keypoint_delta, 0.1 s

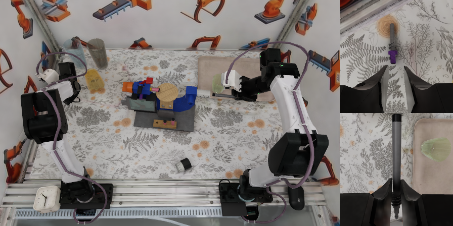R 272 746 497, -51 82 27, 9 -26 96, 12. L -456 911 582, -62 71 33, 45 -2 89, 24. Camera 954, 2 87 49, 100 -2 0

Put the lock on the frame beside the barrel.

R500500500501496512498503489 L491511503497499499498500498
